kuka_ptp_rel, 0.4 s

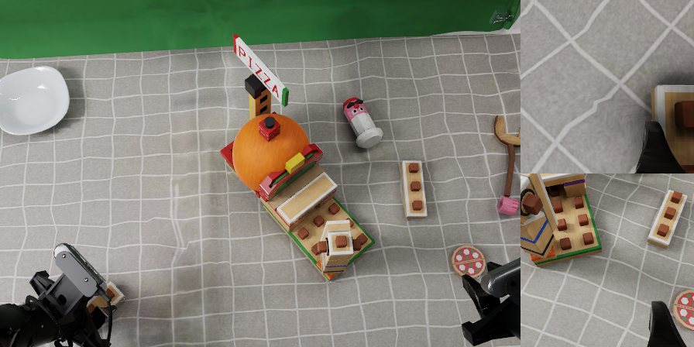R joints -7 48 -32 31 39 -43, 243 -250 173, 66 24 -71, 35 -94 0, 31. L joints 13 88 -33 -51 34 104, 276 266 23, 32 -37 -87, -75 -66 0, 31. Camera 94 41 929, 38 -3 -92, -7 -100 0

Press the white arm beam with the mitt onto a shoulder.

R: GRIP(31.0)
L: PTP_REL {A1 -0.02, A2 -1.53, A3 -1.21, A4 2.53, A5 1.91, A6 -3.20}
L: GRIP(17.5)
